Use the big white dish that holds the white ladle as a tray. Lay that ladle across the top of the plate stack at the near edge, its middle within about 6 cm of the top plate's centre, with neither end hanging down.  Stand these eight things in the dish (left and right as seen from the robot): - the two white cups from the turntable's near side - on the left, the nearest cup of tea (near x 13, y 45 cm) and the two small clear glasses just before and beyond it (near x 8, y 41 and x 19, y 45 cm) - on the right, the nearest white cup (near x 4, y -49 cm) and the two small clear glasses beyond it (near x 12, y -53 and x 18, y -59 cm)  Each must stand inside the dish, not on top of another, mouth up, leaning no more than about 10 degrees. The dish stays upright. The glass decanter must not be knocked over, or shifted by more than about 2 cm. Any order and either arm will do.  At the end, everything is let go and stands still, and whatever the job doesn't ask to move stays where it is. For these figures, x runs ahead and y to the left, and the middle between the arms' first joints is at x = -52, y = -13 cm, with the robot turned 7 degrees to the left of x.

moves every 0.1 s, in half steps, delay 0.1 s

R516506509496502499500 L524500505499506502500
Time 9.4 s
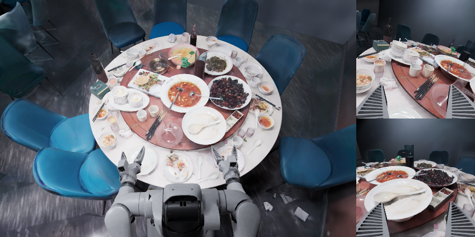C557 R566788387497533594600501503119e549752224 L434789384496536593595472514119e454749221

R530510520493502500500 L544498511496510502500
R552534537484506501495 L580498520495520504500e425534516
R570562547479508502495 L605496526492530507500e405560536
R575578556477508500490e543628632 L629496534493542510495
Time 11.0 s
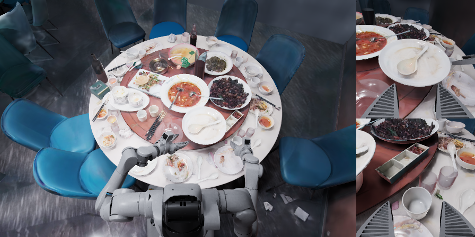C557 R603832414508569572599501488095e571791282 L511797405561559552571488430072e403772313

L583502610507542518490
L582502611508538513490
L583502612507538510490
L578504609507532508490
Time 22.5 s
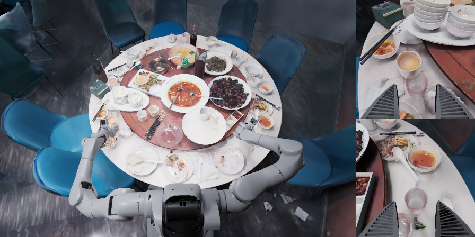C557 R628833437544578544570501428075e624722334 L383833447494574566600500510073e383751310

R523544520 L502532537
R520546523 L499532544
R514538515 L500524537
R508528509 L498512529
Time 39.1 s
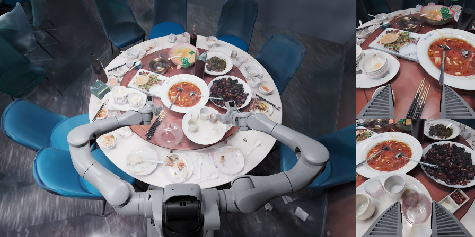C557 R568788441487578562598500520058e628699324 L459793464503571570600500495093e399693354

R490510497 L398598509503484500500
R496502499 L412604497503486500500
L426602489501490498500
L448582486500494500500
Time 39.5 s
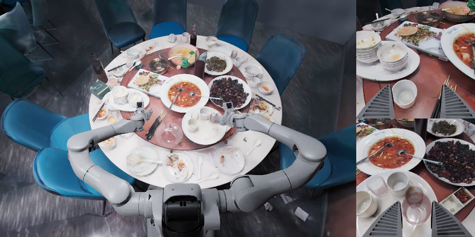C557 R566790440487578561598500521058e627698326 L440811466496569572600500505093e395703352

L465562486500494500500
L485532494
L494514498
L499500502
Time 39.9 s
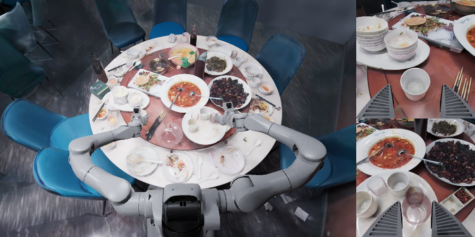C557 R566790440487578561598501521058e627698326 L434821464494570572600500508093e395708352

Le495508496
hold
L496508495
hold
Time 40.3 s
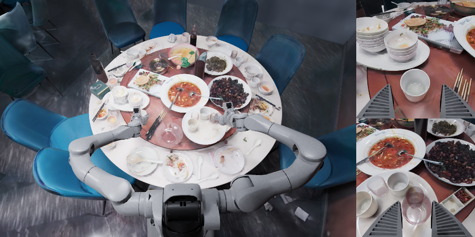C557 R566790440487578561598501521058e627698326 L434821464494569572600500508093e394709352

hold
hold
Re503528500
Re505558496
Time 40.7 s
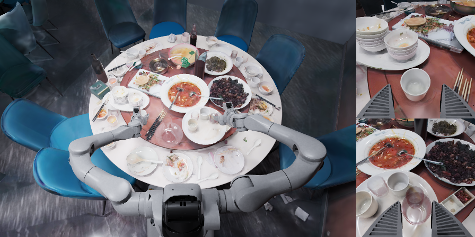C557 R565789441486578561598501521058e627700326 L434821464494569572600500508093e394709352

R508518489e506576495
R510520487e504580495
R519530482494502498500e502582497
R532546474491504496500e503574492
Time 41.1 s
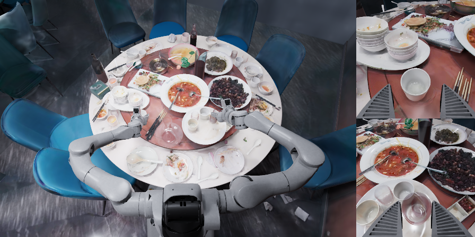C557 R561785444483575563597502523058e628709327 L434821464494569572600500508093e394709352

R538544473492504494500
R535536476492504494500
R524510491e502534494
R513496500e501530498
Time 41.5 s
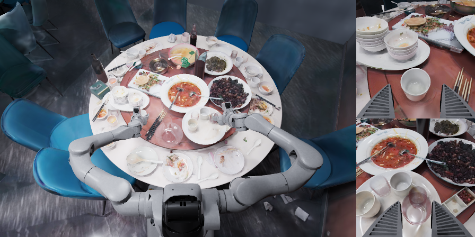C557 R564789441486578561598501522058e628715326 L434821464494569572600500508093e394709352

R508516489
R504506495
R501484508
R502488507
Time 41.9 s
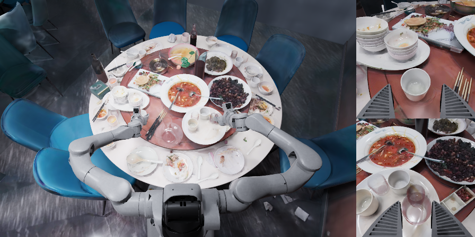C557 R565791440486579560598501521058e628718326 L434821464494569572600500508093e394709352

R502496501
hold
R500496503
R500496503
